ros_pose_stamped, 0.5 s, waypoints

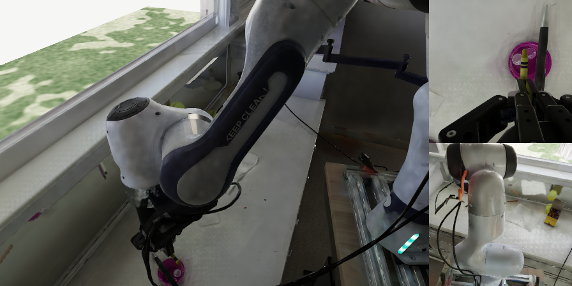R 541 199 78, -10 7 -99, 60 80 -1, 6. Camera 378 511 645, 15 -77 -63, -98 -19 0
pose: {position: {x: 0.5411, y: 0.1987, z: 0.0779}, orientation: {x: -0.314, y: -0.947, z: -0.016, w: 0.057}}
gripper: {position: 0.0064}

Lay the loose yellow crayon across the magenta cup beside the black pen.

pose: {position: {x: 0.5247, y: 0.2099, z: 0.0559}, orientation: {x: -0.319, y: -0.946, z: -0.016, w: 0.052}}
gripper: {position: 0.0000}
